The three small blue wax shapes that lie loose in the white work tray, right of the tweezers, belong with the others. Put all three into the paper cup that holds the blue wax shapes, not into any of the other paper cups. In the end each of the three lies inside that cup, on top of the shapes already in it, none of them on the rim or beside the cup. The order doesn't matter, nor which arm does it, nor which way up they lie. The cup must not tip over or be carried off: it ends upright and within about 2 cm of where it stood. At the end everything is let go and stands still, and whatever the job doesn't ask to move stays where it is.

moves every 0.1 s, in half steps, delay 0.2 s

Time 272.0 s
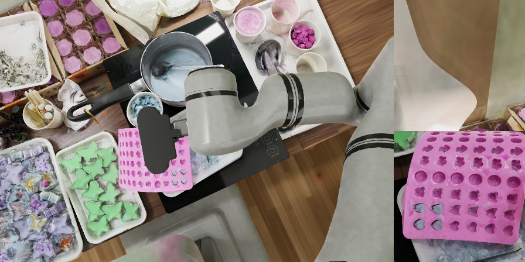C585 R499673262500600500484500599021e551595267 L345661283487556582599502514066e396621182

R504502500
hold
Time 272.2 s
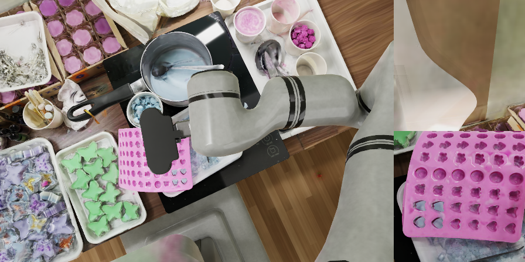C585 R500674262500600499484501599021e552596267 L345661283487556582599502514066e396621182

hold
hold
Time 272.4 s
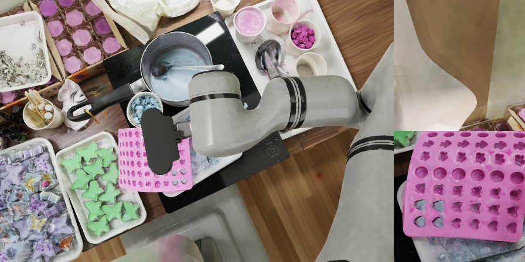C585 R500674262500600500484500599021e552596267 L345661283487556582599502514066e396621182

R503506503
R501514503
R502518501
R499516497501498503500
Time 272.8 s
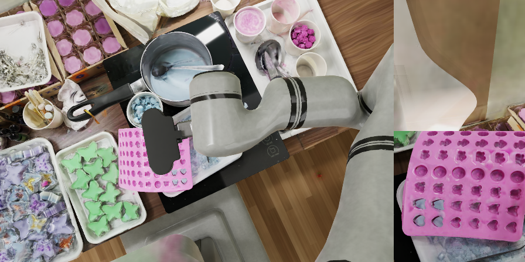C585 R500676263500600500484500599021e552596266 L345661283487556582599502514066e396621182

R498510499
R499510497
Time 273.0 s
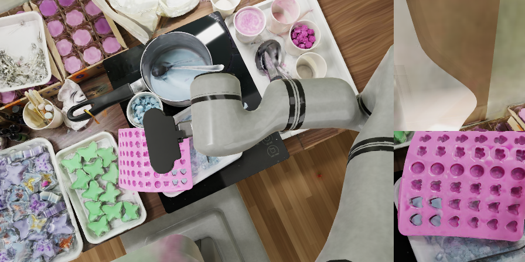C585 R500677263500600500484500599021e553597266 L345661283487556582599502514066e396621182

R498512499
R499510497
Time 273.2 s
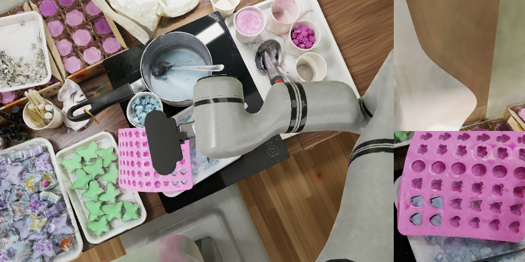C585 R500678263499600501483499599021e553597265 L345661283487556582599502514066e396621182

R498508499500500500495
R498510499498500499495
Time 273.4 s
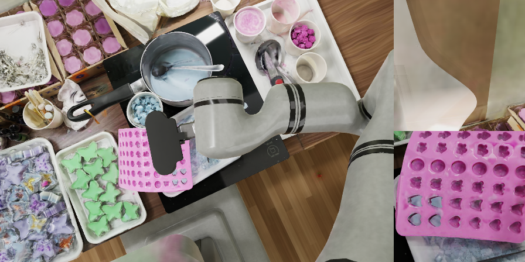C585 R500679263499600501483499599021e553598265 L345661283487556582599502514066e396621182

R498508499498500499492
R499504497500502500494
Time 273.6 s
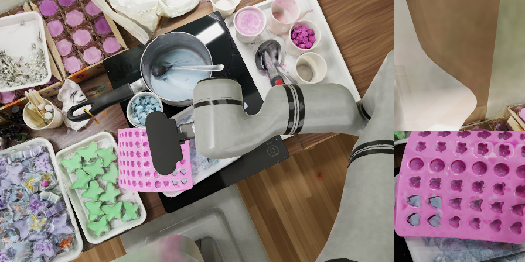C585 R500680263499600501483499599018e553598265 L345661283487556582599502514066e396621182

R498504499500502500493
R499502502500500500494
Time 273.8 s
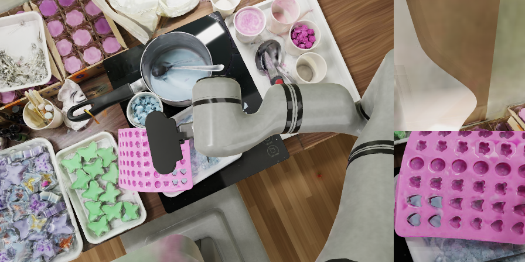C585 R500680262500600500483500599012e553598265 L345661283487556582599502514066e396621182

R499502502502500501495
R499502502502500501495
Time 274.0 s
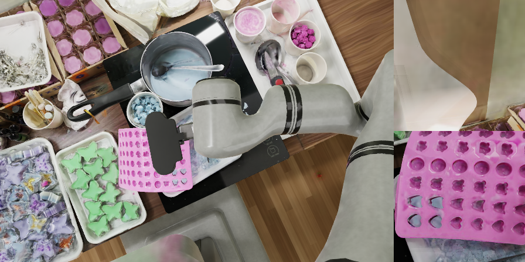C585 R500680262500600500483500599010e553598264 L345661283487556582599502514066e396621182

R499502502500500500495
R499502502500502500505
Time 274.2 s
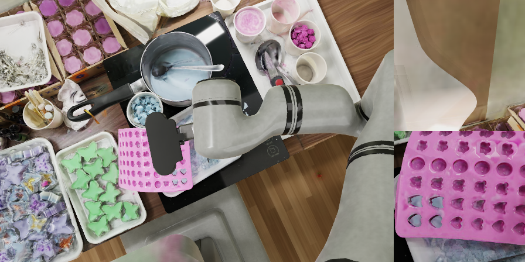C585 R500680262500600500483500599010e553598264 L345661283487556582599502514066e396621182

hold
hold
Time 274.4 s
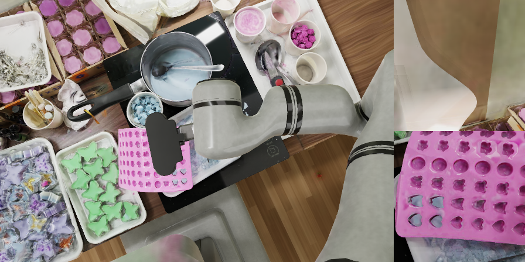C585 R500680262500600500483500598010e553598264 L345661283487556582599502514066e396621182

hold
hold
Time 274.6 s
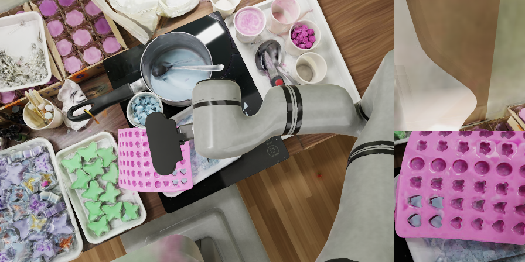C585 R500680262500600500483500599010e553598265 L345661283487556582599502514066e396621182

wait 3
R486464507
R474426511
R452416517
R444424520
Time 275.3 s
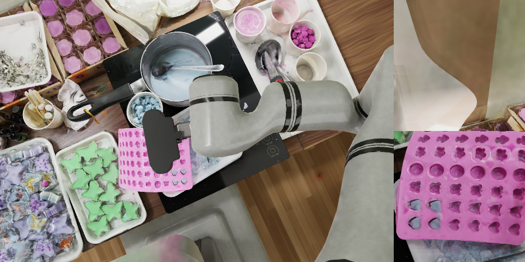C585 R497673263499600500484500599010e550596268 L345661283487556582599502514066e396621182

R429434525
R421444523
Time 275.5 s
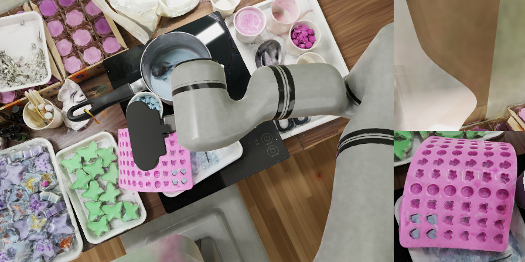C585 R492665266500600500485500599010e543592272 L345661283487556582599502514066e396621182

R422462522
R432476517
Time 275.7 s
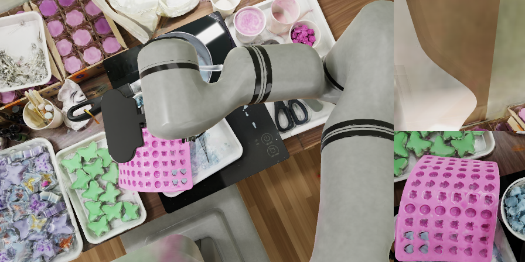C585 R487661268500600501484499599010e537590275 L345661283487556582599502514066e396621182

R444486514
R464490509
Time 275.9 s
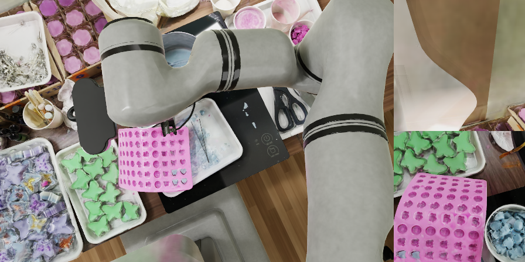C585 R479658270500600501484499599010e530587277 L345661283487556582599502514066e396621182

R474506504
R480518502
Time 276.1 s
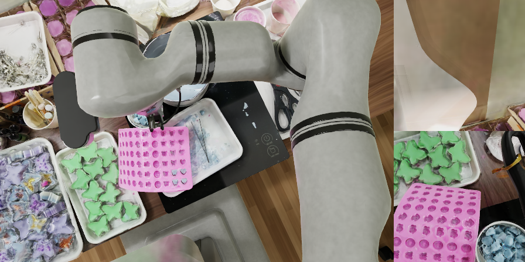C585 R474656272500600501484499599010e525586278 L345661283487556582599502514066e396621182

R482522501
R484518502
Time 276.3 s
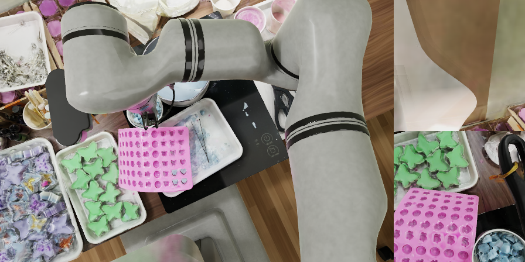C585 R472657273500600501484499599010e523586278 L345661283487556582599502514066e396621182

R487512501
R487510501
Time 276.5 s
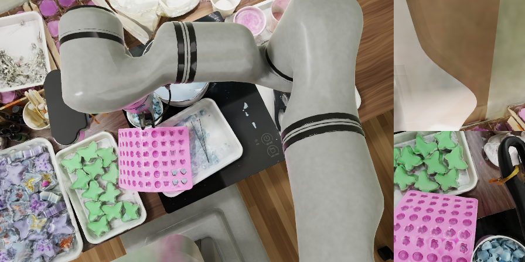C585 R470660273500600500484499599010e522587277 L345661283487556582599502514066e396621182

R488512502
R489512500
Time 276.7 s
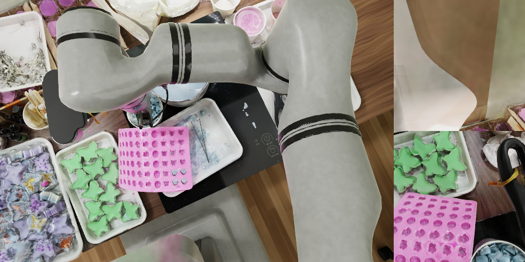C585 R469661273500600500484499599010e521587277 L345661283487556582599502514066e396621182

R489510500
R494506500
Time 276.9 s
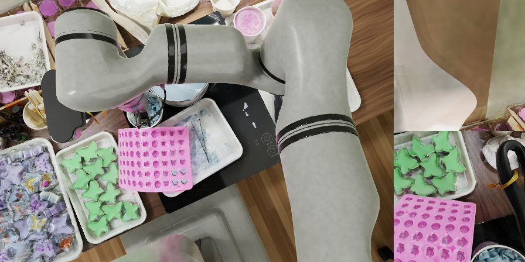C585 R469662274500600501484499599010e520588277 L345661283487556582599502514066e396621182

hold
hold
